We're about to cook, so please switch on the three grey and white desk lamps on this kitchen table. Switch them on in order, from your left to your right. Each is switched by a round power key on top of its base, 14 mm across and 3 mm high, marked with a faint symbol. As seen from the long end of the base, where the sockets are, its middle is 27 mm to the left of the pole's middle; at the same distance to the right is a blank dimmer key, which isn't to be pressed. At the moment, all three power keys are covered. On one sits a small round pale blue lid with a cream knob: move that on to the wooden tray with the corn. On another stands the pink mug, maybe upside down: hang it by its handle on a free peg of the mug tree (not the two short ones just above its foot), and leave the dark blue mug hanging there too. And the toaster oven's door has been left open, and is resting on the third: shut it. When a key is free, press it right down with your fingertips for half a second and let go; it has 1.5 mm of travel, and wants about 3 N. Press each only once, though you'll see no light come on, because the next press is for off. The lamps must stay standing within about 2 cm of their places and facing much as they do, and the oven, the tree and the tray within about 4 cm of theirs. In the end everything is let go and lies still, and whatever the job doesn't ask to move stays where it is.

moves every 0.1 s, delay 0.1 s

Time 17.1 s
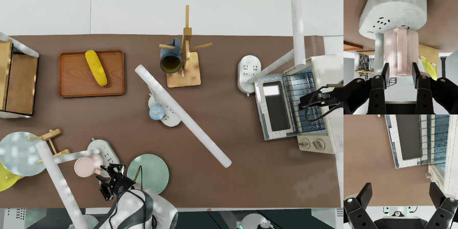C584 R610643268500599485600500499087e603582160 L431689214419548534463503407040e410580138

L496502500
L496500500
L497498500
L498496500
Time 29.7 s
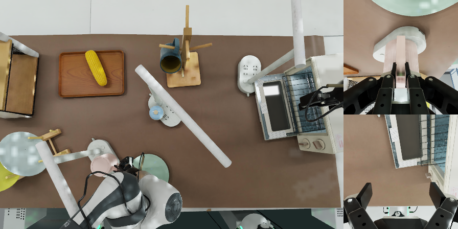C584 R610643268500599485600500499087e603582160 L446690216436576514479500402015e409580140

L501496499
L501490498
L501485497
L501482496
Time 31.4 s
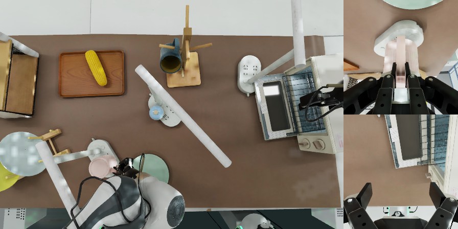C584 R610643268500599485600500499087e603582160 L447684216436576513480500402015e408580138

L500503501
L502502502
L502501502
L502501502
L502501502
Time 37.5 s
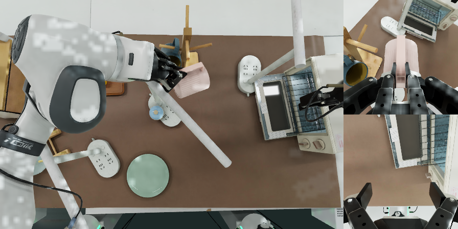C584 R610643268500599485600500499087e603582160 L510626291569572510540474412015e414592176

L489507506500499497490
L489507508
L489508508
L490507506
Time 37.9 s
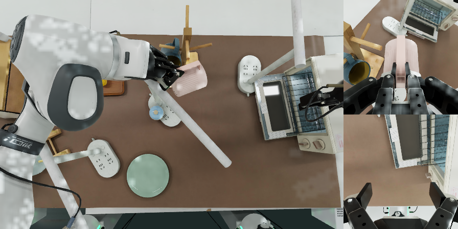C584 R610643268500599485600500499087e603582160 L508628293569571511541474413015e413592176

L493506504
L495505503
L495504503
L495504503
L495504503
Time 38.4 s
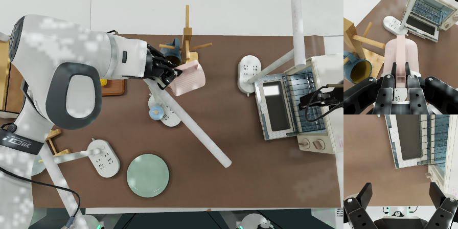C584 R610643268500599485600500499087e603582160 L506628293569571511541473413015e413592176

L496504502
L498503501
hold
hold
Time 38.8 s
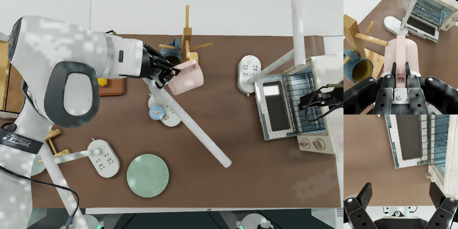C584 R610643268500599485600500499087e603582160 L505630294570570511541473413015e412592177

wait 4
L499500503
L498502507
L498503511
L499504514
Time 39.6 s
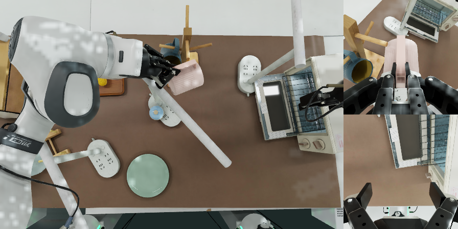C584 R610643268500599485600500499087e603582160 L505630294570570511541473413015e412592177

L501506517
L502508521
L504509525
L504509527
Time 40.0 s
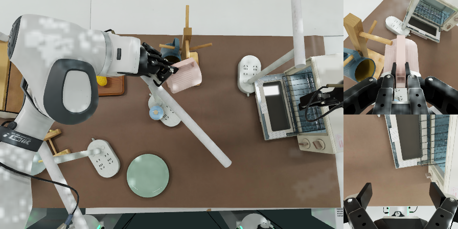C584 R610643268500599485600500499087e603582160 L504631296570570511541472413015e412593178

L504509528
L504509527
L503507522
L501507519
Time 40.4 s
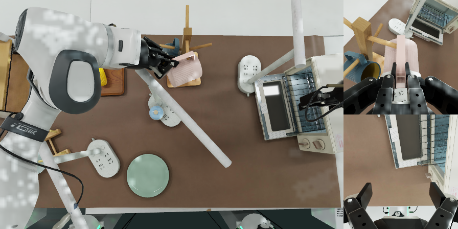C584 R610643268500599485600500499087e603582160 L505633301571569512541472413015e413596182

L500507517
L499507516
L497508514499501503490
L495510513499501503490
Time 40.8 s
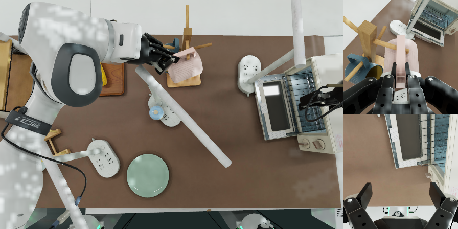C584 R610643268500599485600500499087e603582160 L505634305572568512541472413015e413599186

L494510511499501503490
L495509509499501503490
L497507507500501503490
L498506506500501503490
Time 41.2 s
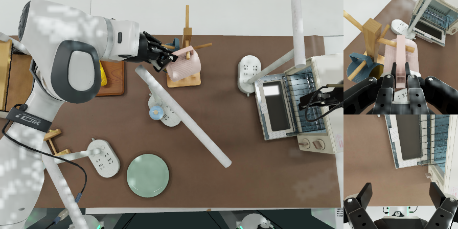C584 R610643268500599485600500499087e603582160 L504635307572569511541471414015e413600187

L499505506500502503490
L499505506500501503490
L499504506500501503490
L500503506
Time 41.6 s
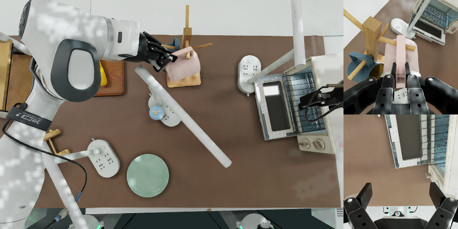C584 R610643268500599485600500499087e603582160 L504636307572569510541471413015e413600188

L501500504
L501499502
L501498500
hold
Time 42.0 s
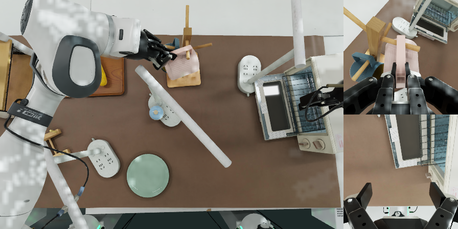C584 R610643268500599485600500499087e603582160 L503636308571570510540472413015e414603190

hold
hold
hold
hold
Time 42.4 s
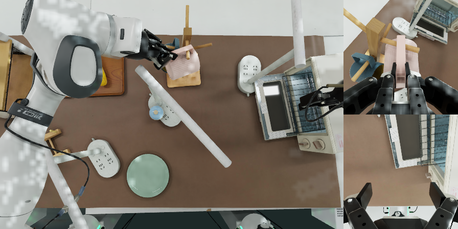C584 R610643268500599485600500499087e603582160 L504636308570570510541472413015e414603190

hold
hold
hold
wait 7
L499500499500500500525
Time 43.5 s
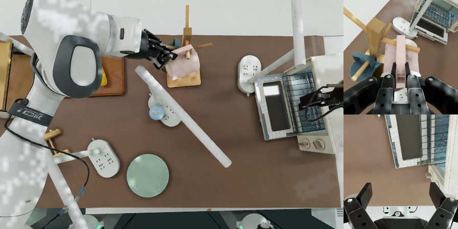C584 R610643268500599485600500499087e603582160 L504636308570570510541472413015e414603190

L499500499500500500525
L499500499500500500525
L498501499500500500517
L491494498
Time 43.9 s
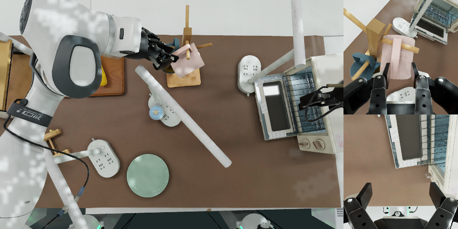C584 R610643268500599485600500499087e603582160 L504636308570570510541472413038e414602189

L484487497
L477477496
L473471495499501500500
L467462490496501500500
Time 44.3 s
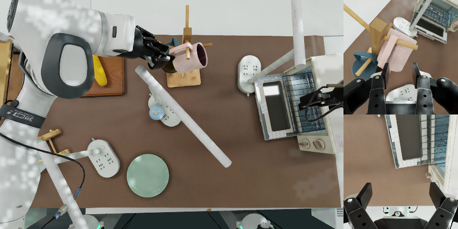C584 R610643268500599485600500499087e603582160 L499632308570571511541472413040e413601188

L464455487494502501500
L463457485493503501500
L463464486493503501500
L464472487493503501500
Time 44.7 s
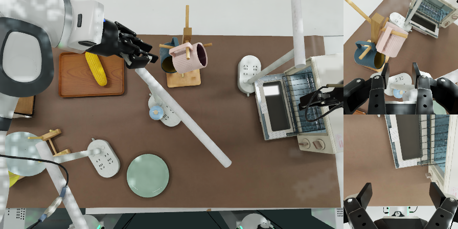C584 R610643268500599485600500499087e603582160 L488620302568573505540468414040e409598186

L477483494495502501500
L476493492495503501494
L474502489494504501494
L467507485493504502494
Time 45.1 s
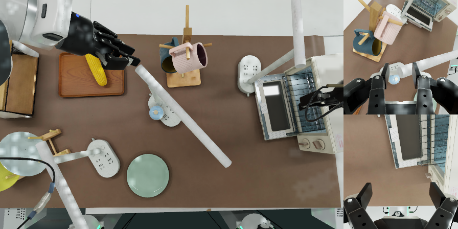C584 R610643268500599485600500499087e603582160 L478615297567575498540463416037e406598186

L474505490495503501500
L474508487496503501494
L473513483495504501494
L469519478494505502495
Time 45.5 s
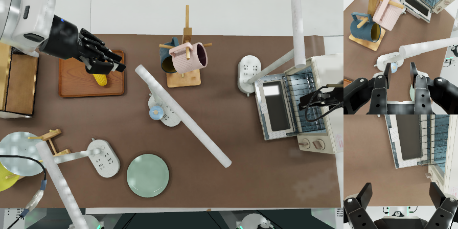C584 R610643268500599485600500499087e603582160 L469617294564576492540458418034e403597186

L476515482496505501500
L475517482497505501495
L474520480497505501495
L470524476496506501495
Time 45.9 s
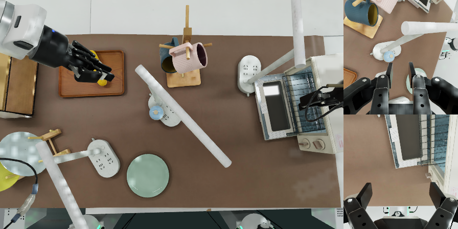C584 R610643268500599485600500499087e603582160 L460623288562577485540452422026e400595183

L477519481498506501500
L476520480498505501500
L476521478497505501500
L473525475496505501500
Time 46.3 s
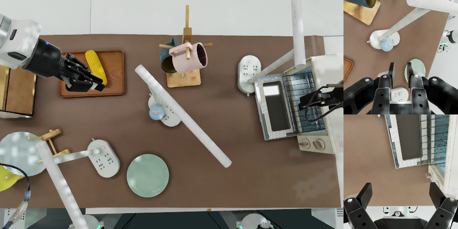C584 R610643268500599485600500499087e603582160 L452629282559578479540448424023e398592180

L479519481498505501500
L478521480498505501491
L478522478498505501491
L475526475497505501491
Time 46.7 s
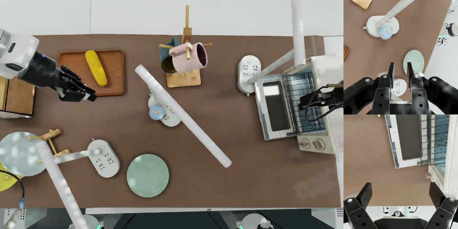C584 R610643268500599485600500499087e603582160 L444635276557578473541445428019e397590177

L481520480499504500500
L481521479499504500495
L480522478499504501495
L477526475498504502495
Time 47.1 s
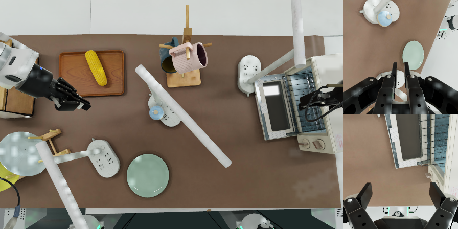C584 R610643268500599485600500499087e603582160 L437643269554578468543442431012e396588173

L483520481499504501500
L483521480500503500495
L482523479500503500495
L479528476499503501495
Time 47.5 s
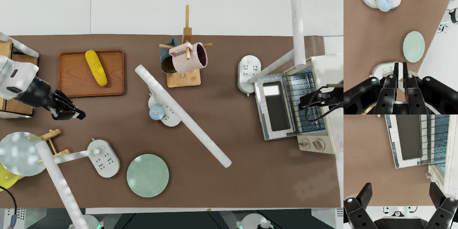C584 R610643268500599485600500499087e603582160 L431650262552578464544440434007e395586169

L484522483
L485523484501502501500
L484525483502502501500
L482529480502502502490
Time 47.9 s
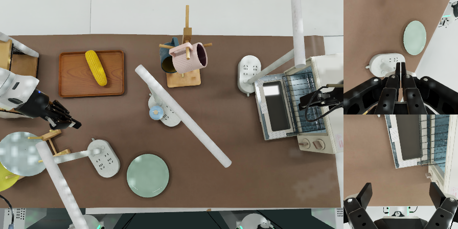C584 R610643268500599485600500499087e603582160 L424657255550577460547438437004e395585166

L487523485503502501496
L486524484503502501496
L485526483502502501500
L483530480502501502500
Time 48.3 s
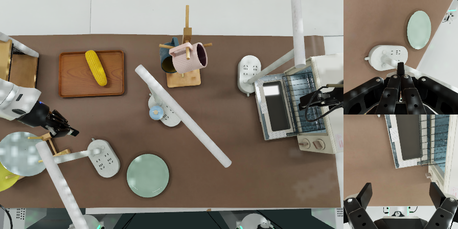C584 R610643268500599485600500499087e603582160 L419664249548578459549437439000e395584162

L488523486503502501500
L489525485503502501500
L488526484503502501500
L487531481503501502500
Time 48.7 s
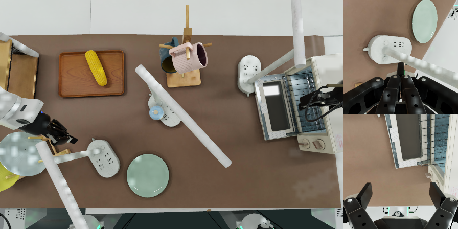C584 R610643268500599485600500499087e603582160 L414673242546578457552437442000e394582159

L490524486504501501500
L494526485504501501500
L497528483504501502500
L499531481504501502500
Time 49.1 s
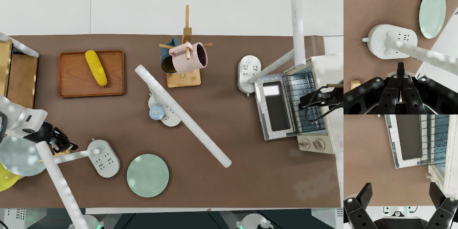C584 R610643268500599485600500499087e603582160 L411682235545578457555438445000e394581156

L505534481504502502500
L509532484504502502500
L511525489504503501500
L512522495504503501500
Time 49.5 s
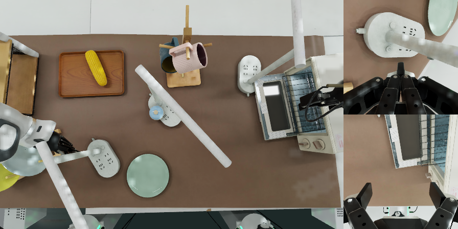C584 R610643268500599485600500499087e603582160 L411693227543579456558439447000e395581153

L512518501505503500500
L511515504505503500500
L510512507505503499500
L509510508505503499500
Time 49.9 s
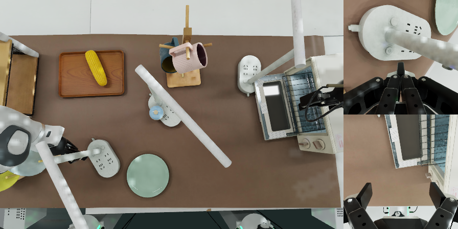C584 R610643268500599485600500499087e603582160 L412699224542580456559440447000e396581153

L508509510505503498500
L508508511504503498500
L508509511504503498500
L509509512504503497500
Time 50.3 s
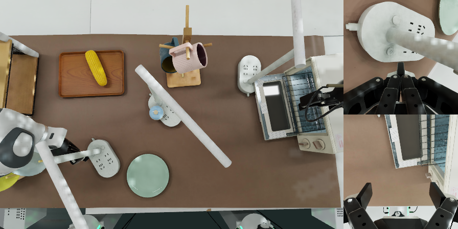C584 R610643268500599485600500499087e603582160 L413702223541580457560441446000e396581153

L509510513504503497500
L509508514504503497500
L509506515504503497500
L509505515504503497500
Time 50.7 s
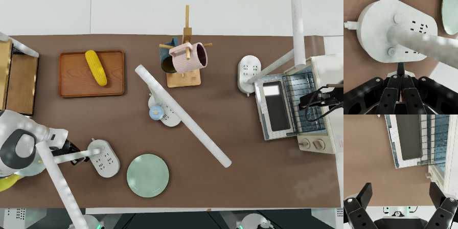C584 R610643268500599485600500499087e603582160 L413704222541581457560441446000e396581153

L509504515503502497500
L509503515503502497500
L509503515503502497500
L509502514503502497500
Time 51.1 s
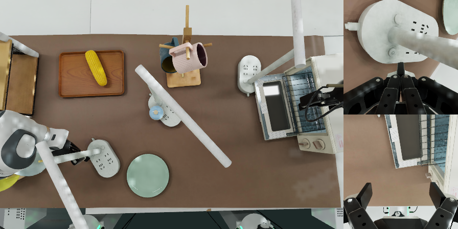C584 R610643268500599485600500499087e603582160 L413704223540581457559442445000e396581153

L508501513502501497500
L506500510
L503499506
L501499503
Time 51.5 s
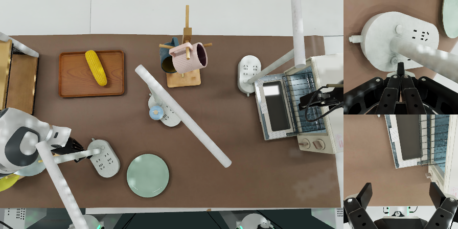C584 R610643268500599485600500499087e603582160 L415705225541581459557442442000e396581155

hold
L500498499
L499498498
L499498498
L499498498
L499498498
L499498498
L499498498
L499498498
L499498498
L499498498
L499498499
L499499499
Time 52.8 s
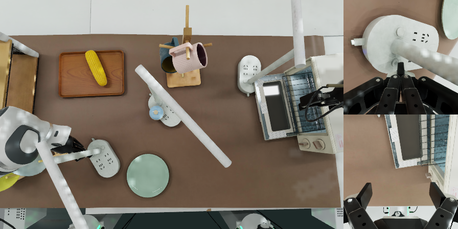C584 R610643268500599485600500499087e603582160 L415705226542581458557441443000e396581156

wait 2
L500501498
L501504497
L501507497
L501509497
L500511497
L500512498
L500513499
L500515500
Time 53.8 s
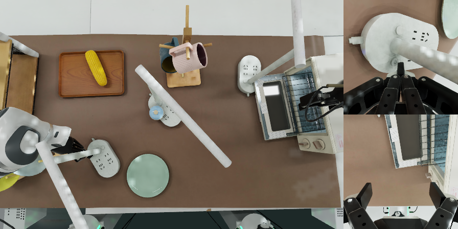C584 R610643268500599485600500499087e603582160 L415705225542581458557441443000e396581156

L500517501
L499519501
L500517501
L500515502
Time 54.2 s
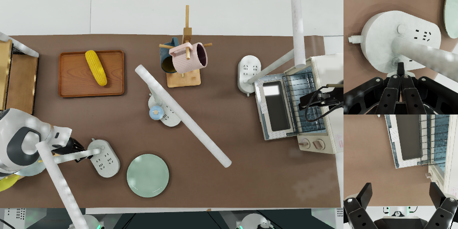C584 R610643268500599485600500499087e603582160 L415707225542581458557441443000e396581156

L500514502
L500514502
L500514502
L500514502
L500513502
L500513502
